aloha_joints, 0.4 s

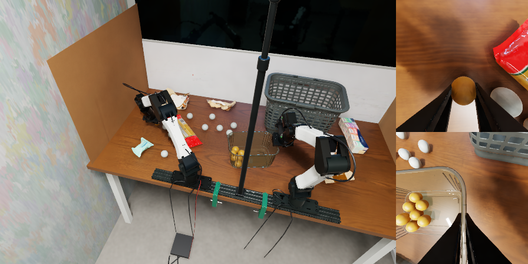R joints 20 71 41 -29 -5 7, 282 -136 122, 47 25 -85, 27 -95 -13, 7. L joints 47 136 103 -41 24 47, 387 585 29, 46 -7 -88, -5 -100 5, 34. Camera -691 41 1022, 71 18 -68, 25 -97 0
[0.824, 2.381, 1.793, -0.720, 0.411, 0.827, 0.35, 0.346, 1.230, 0.716, -0.498, -0.082, 0.121, 0.07]

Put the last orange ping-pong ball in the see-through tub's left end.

[0.735, 2.058, 1.564, -0.732, 0.366, 0.841, 0.28, 0.348, 1.236, 0.717, -0.511, -0.080, 0.122, 0.00]
